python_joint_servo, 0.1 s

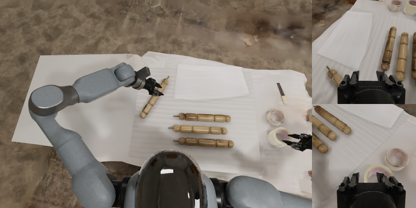R joints 6 -12 -78 74 51 7 -55, 294 -621 154, 44 37 -82, 64 -77 -1, 45. L joints -41 -50 100 -91 -78 23 30, 532 47 245, 15 -55 -82, -97 -26 0, 46. Camera -1 0 1277, 40 7 -91, 3 -100 -6
right.servo_j([0.111, -0.211, -1.362, 1.285, 0.894, 0.122, -0.966])
right.gripper.move(0.045)
left.servo_j([-0.710, -0.865, 1.744, -1.588, -1.365, 0.395, 0.516])
left.gripper.move(0.046)

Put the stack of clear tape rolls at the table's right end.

right.servo_j([0.042, -0.229, -1.278, 1.305, 0.900, 0.114, -0.980])
right.gripper.move(0.046)
